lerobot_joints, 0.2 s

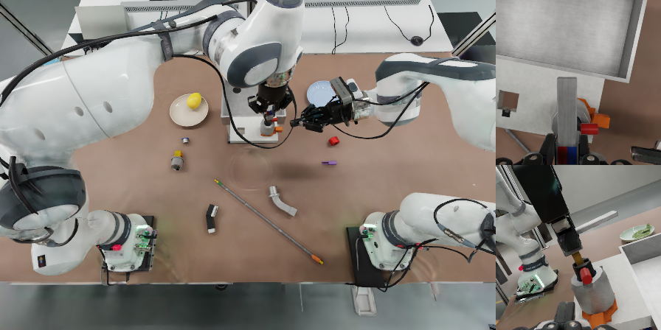R joints -17 -18 39 -151 97 101 -115, 326 -134 324, -14 96 -25, 94 5 -32, 0. L joints -78 18 19 -84 -5 104 -68, 335 -46 369, 4 -1 -100, 19 -98 2, 22. Camera -54 20 937, 35 1 -94, -1 -100 -1
{"right_j1.pos": -17.3, "right_j2.pos": -17.9, "right_j3.pos": 39.1, "right_j4.pos": -150.7, "right_j5.pos": 97.2, "right_j6.pos": 101.1, "right_j7.pos": -115.4, "right_grip.pos": 0, "left_j1.pos": -77.8, "left_j2.pos": 18.0, "left_j3.pos": 19.2, "left_j4.pos": -83.8, "left_j5.pos": -4.6, "left_j6.pos": 103.9, "left_j7.pos": -68.5, "left_grip.pos": 26}

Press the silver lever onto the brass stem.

{"right_j1.pos": -17.3, "right_j2.pos": -17.9, "right_j3.pos": 39.1, "right_j4.pos": -150.7, "right_j5.pos": 97.2, "right_j6.pos": 101.1, "right_j7.pos": -115.4, "right_grip.pos": 0, "left_j1.pos": -77.8, "left_j2.pos": 18.3, "left_j3.pos": 19.2, "left_j4.pos": -83.7, "left_j5.pos": -4.6, "left_j6.pos": 104.0, "left_j7.pos": -68.5, "left_grip.pos": 0}
